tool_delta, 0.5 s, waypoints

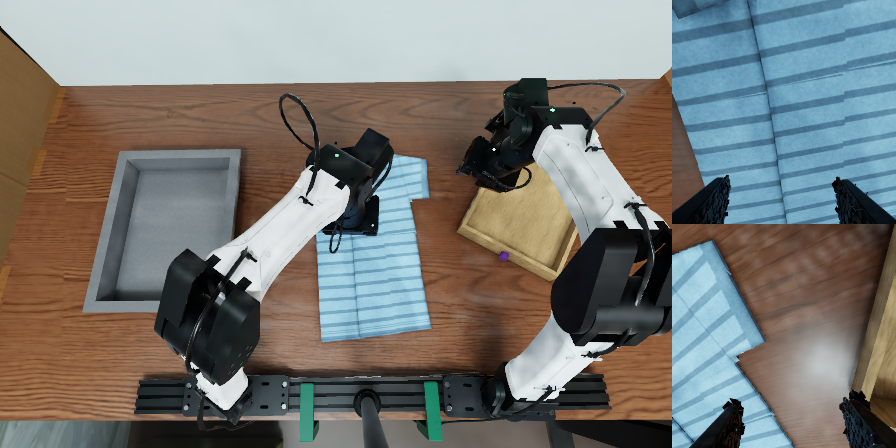R 255 680 354, -20 96 19, 88 27 -40, 40. L 17 678 243, 11 99 3, 99 -11 -7, 44. Camera 799, -3 94 35, 100 3 0

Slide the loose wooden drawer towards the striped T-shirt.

R546568534467513512501 L554589543496505486501
